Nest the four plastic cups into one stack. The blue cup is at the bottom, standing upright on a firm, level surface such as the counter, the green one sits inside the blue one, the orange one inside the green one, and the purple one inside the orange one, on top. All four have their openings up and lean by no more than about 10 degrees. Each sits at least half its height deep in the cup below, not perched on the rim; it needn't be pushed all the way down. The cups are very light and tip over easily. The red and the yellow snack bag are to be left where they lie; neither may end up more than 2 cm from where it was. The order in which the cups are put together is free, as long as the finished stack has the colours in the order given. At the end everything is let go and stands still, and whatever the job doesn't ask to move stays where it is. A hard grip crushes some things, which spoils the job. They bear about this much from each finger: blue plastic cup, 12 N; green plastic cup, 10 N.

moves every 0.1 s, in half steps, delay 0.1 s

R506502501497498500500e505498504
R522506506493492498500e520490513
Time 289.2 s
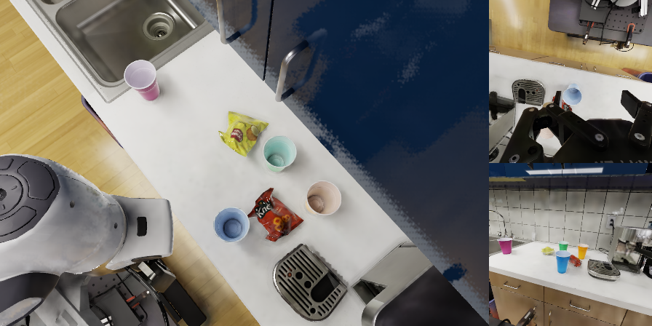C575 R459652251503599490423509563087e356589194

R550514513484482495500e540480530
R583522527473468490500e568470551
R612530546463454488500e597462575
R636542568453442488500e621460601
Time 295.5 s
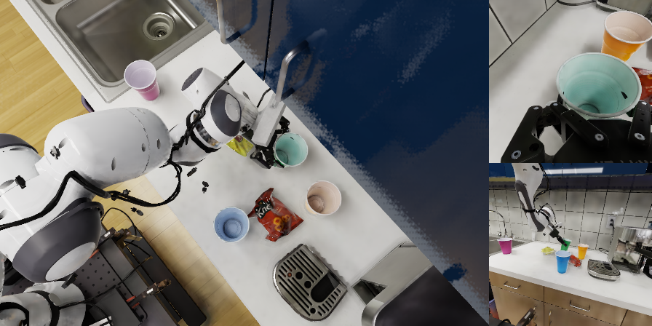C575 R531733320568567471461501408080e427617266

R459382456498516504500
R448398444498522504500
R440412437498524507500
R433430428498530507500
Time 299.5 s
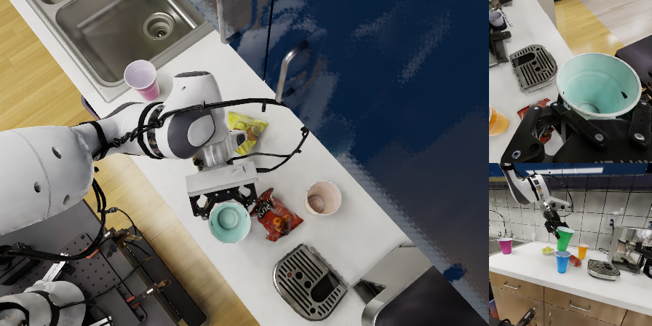C575 R492707268518568429403500476080e409593246

R504504502
R504504502
R504504502
R504504502
R504504502
R504504502
R506524498
R506544495
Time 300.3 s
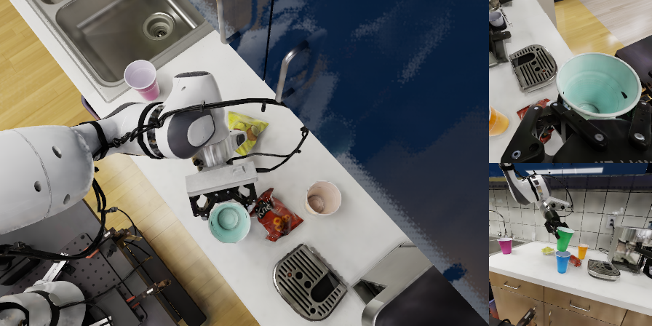C575 R492707268518568429403500476080e410593247

R508566497
R509582498
R508586501
R508584501
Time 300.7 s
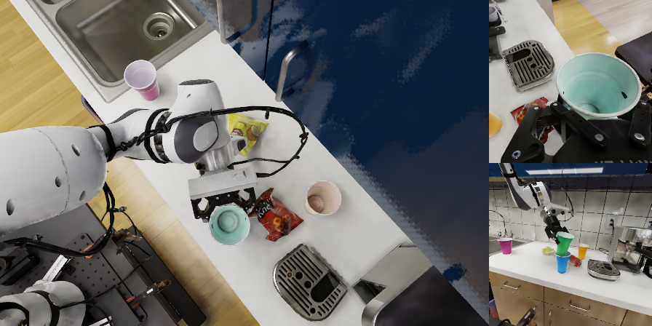C575 R492714267517568428403499477080e412595249

R511568502
R514552502
R515530504
R515514504
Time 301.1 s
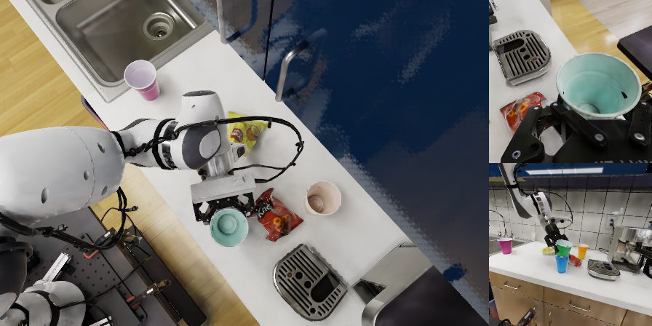C575 R491726267516568428403498477080e416599253

R516504505
R516502505503496498500
R505502504510496500508
R494504499516496501508
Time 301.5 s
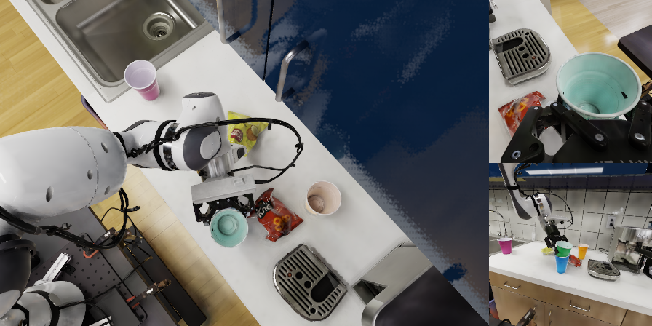C575 R491727267516568428403499477080e416600253

R486504501529496506506
R477502500542498509500
R477496502551498514500
R479490506555496516500
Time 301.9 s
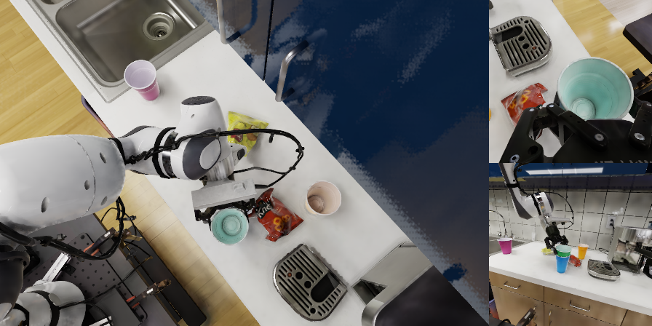C575 R491729269515576437403501477087e416598250

R478488511558496517500
R479488516556494515500
R480488523555494516500
R479488526554494515500
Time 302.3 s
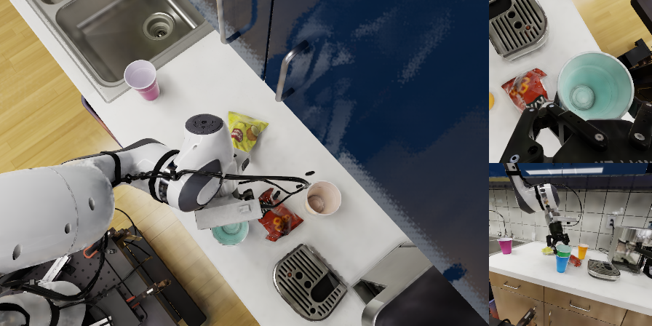C575 R490730271509591460402500478087e413592241

R490488530555494514500
R500488530554492512500
R507462522540492507500
R508436517524494502500
